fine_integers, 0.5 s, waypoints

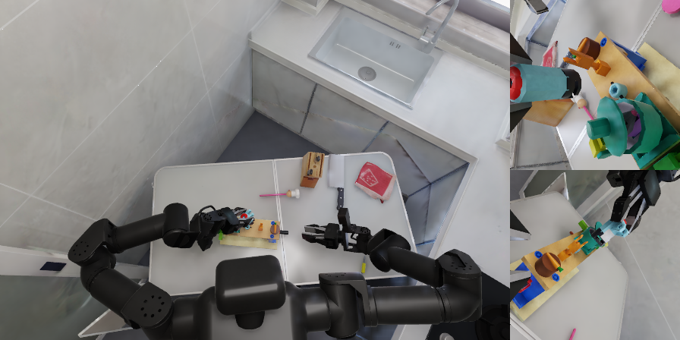R 233 -230 236, 25 87 -41, 74 -45 -50, 31. L 308 1 278, 27 -68 -68, 83 52 -20, 34. Camera 76 -20 1373, 35 -2 -93, -8 -100 0
23348,-22955,23580,-19645,-7259,-8018,3065,30776,115,27839,10897,21856,-7083,3386

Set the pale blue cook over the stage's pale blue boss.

19652,-28909,20513,-20832,-5618,-7529,2976,30027,-564,25404,10156,23300,-5051,2230
